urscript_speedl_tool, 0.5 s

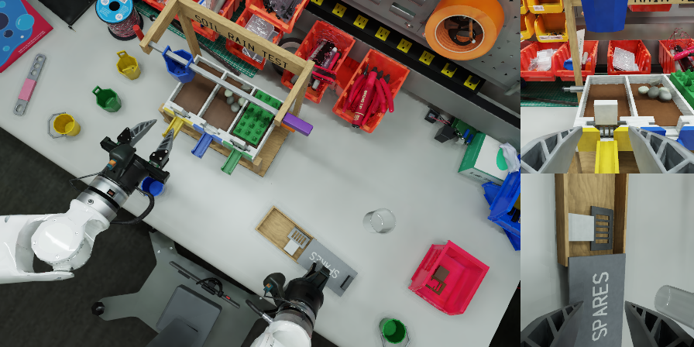R 125 850 -69, 33 82 47, 50 -57 65, 33. L -205 751 228, 47 32 82, 86 3 -51, 37. Camera 921, 0 98 18, 100 0 0

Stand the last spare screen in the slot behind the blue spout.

speedl(in_tool([0.053, -0.005, 0.002, 0.17, 0.06, -1.06]), a=5) # right
rq_move(134) # right
speedl(in_tool([0.000, 0.000, 0.000, 0.00, 0.00, 0.00]), a=5) # left
rq_move(137) # left
